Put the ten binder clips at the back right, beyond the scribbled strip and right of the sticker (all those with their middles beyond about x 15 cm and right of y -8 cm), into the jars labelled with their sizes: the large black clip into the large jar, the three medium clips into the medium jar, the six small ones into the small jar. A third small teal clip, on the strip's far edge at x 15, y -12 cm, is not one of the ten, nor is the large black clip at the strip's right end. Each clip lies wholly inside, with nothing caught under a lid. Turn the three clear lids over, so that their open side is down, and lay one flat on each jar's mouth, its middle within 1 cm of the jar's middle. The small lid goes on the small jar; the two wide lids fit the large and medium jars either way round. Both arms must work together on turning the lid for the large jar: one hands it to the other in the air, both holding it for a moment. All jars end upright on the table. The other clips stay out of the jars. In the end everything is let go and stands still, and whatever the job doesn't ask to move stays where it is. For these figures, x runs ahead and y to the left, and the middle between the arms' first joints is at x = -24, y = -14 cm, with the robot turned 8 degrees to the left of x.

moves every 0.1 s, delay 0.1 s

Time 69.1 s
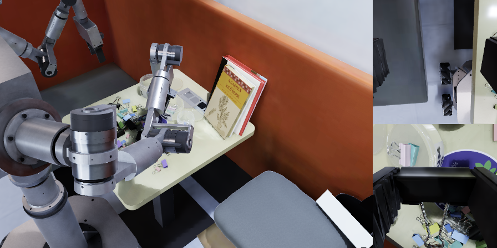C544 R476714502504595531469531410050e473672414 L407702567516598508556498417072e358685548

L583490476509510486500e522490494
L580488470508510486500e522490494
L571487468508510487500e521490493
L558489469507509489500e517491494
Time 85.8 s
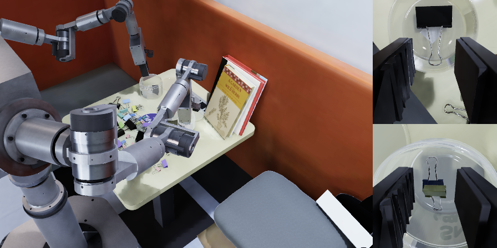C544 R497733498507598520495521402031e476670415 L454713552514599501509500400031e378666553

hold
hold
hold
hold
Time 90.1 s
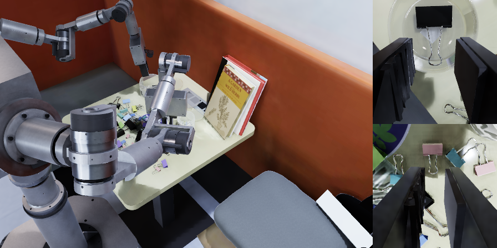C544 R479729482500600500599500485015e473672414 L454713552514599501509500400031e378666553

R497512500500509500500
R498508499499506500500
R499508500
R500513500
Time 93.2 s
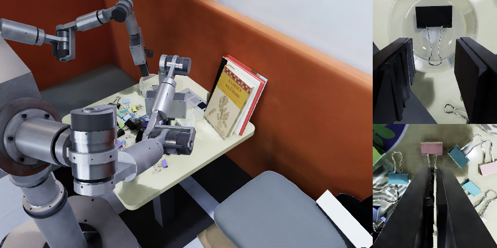C544 R479730481499600500599501487003e474672413 L454713552514599501509500400031e378666553

hold
R499505500500500500512
R498509501499500500512
R499511501
R500513500
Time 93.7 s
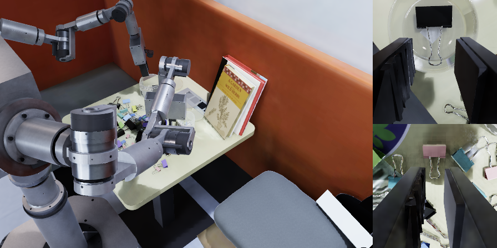C544 R478733482499600500599501487014e474673413 L454713552514599501509500400031e378666553

R500514499
R500513499
R500508499
R499504500
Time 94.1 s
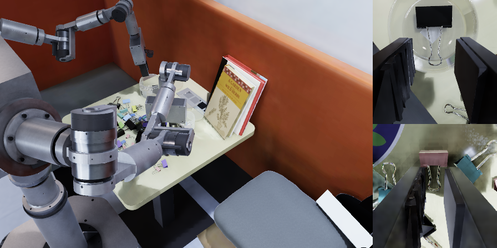C544 R478737482499600500599501487014e473673413 L454713552514599501509500400031e378666553

R499502500500500500492
R500500500500500500492
hold
hold
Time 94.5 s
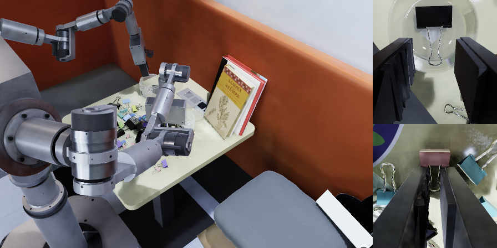C544 R478738482499600500599501487009e473673413 L454713552514599501509500400031e378666553

hold
R500482500
R500463500
R501458501
R501458502
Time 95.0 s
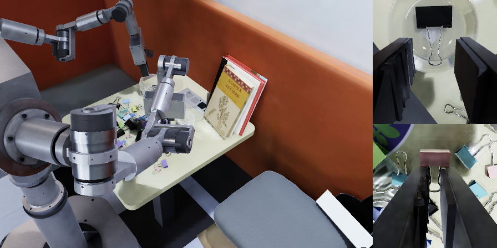C544 R477729482500600499599500488009e474672414 L454713552514599501509500400031e378666553

R501476502e508492504
R501494502e506498500
hold
hold
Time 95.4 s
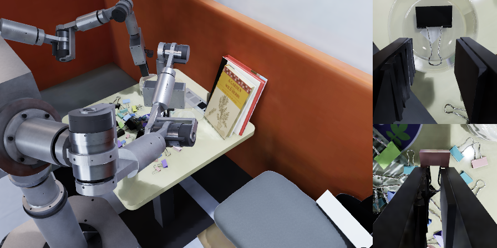C544 R478720482499600500599501488009e476669416 L454713552514599501509500400031e378666553

hold
R510501509504507500500e500502498
R533502528513520499500e501503496
R552501535518528498500e502504494
R546501524513523498500e502503495
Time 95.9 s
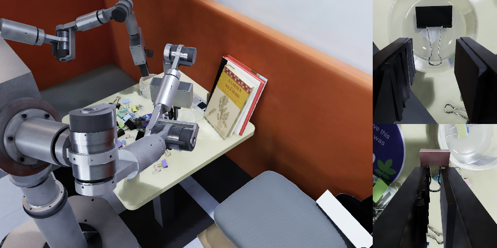C544 R487720491502599513595502468009e476669415 L454713552514599501509500400031e378666553

R519502507504509500500e501501499
R503500500
hold
hold
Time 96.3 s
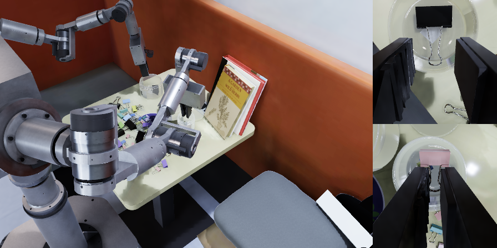C544 R497721495506598520589504454009e477670414 L454713552514599501509500400031e378666553

hold
R499504501
R498507502
R499510502
R500513502
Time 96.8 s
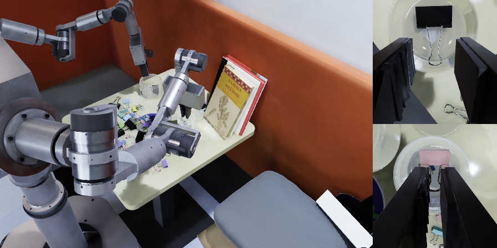C544 R496722495506598520589504455009e476670414 L454713552514599501509500400031e378666553

R500512502
R501512502
R501513502
R500513502
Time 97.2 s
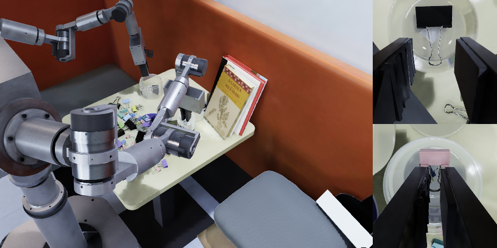C544 R497728496506598520589504454009e476670414 L454713552514599501509500400031e378666553

R500513503
R500508501e505501497
R500502500500500500507e505502497
R501500500501500499507
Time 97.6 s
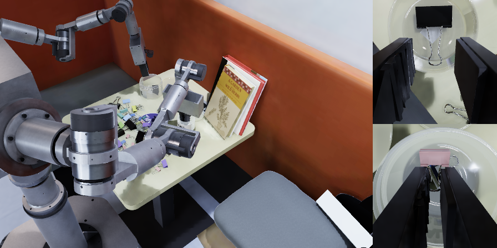C544 R495733497505598520589505455009e476671414 L454713552514599501509500400031e378666553

hold
hold
hold
hold
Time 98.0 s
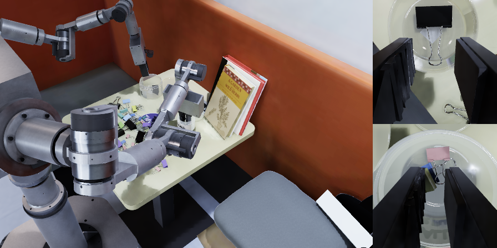C544 R496733497506598521589504455015e477671413 L454713552514599501509500400031e378666553

R498477495
R497455491
R499464496500500500512
R501480501500500500512
R501491501
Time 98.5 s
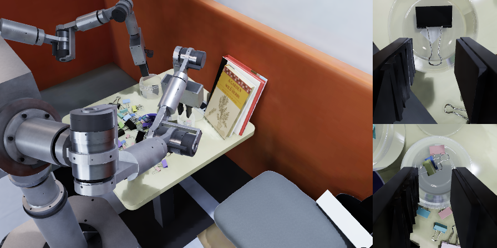C544 R495719495506598520589504455026e478670414 L454713552514599501509500400031e378666553

R500497501
hold
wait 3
R499501499500502500500e499501499
R496503497499506501500e499501500
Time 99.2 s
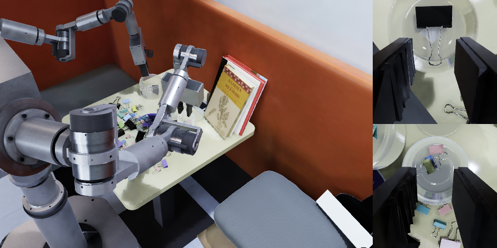C544 R495718495506598520589504455027e478669415 L454713552514599501509500400031e378666553

R493504495498510503500e498499501
R490506493496514505500e497499503
R487507491495518505500e496498504
R486507490495519504500e495499503
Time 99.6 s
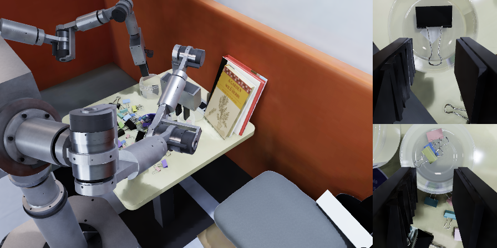C544 R492720492504599515578506438027e477669415 L454713552514599501509500400031e378666553

R486506490495520504500e495498503
R486506490494520504500e496498503
R488506490494518503500e496497503
R490504491495515501500e496499502
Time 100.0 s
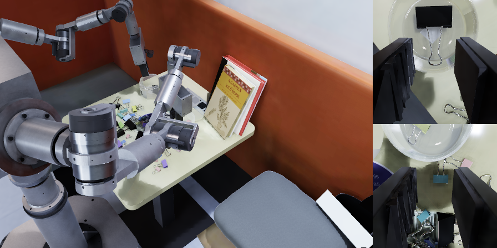C544 R486723488501600505555504416027e475668417 L454713552514599501509500400031e378666553

R492503493496511501500e497499501
R495502496498507501500e499500501
Re500500500
hold
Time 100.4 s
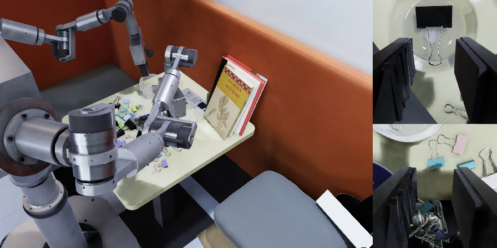C544 R484724485500600500542500409027e474667417 L454713552514599501509500400031e378666553

hold
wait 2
R500506500
R501512500
R501514499
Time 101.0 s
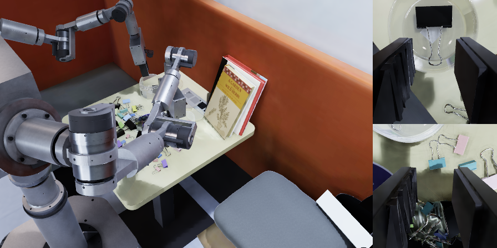C544 R484724485500600501541501409027e474668417 L454713552514599501509500400031e378666553

R500514499500501500500
R500514499
R500514499500501500500
R500514499
